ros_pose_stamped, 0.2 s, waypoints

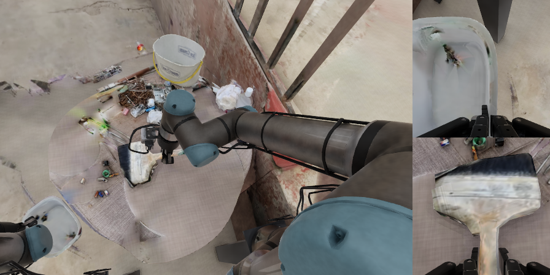R 394 0 62, 2 18 -98, 100 -5 1, 30. L 251 471 -68, 8 -11 -99, -57 81 -14, 4. Camera 70 13 760, 46 -23 -86, -25 -96 12
right_pose: {position: {x: 0.3941, y: 0.0001, z: 0.0625}, orientation: {x: -0.721, y: -0.688, z: -0.068, w: 0.059}}
right_gripper: {position: 0.0301}
left_pose: {position: {x: 0.2507, y: 0.4714, z: -0.0678}, orientation: {x: -0.299, y: 0.952, z: -0.065, w: 0.022}}
left_gripper: {position: 0.0045}

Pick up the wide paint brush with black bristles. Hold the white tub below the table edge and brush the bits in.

right_pose: {position: {x: 0.3930, y: 0.0006, z: 0.0541}, orientation: {x: -0.720, y: -0.688, z: -0.067, w: 0.058}}
right_gripper: {position: 0.0000}
left_pose: {position: {x: 0.2594, y: 0.4577, z: -0.0689}, orientation: {x: -0.298, y: 0.952, z: -0.065, w: 0.022}}
left_gripper: {position: 0.0000}
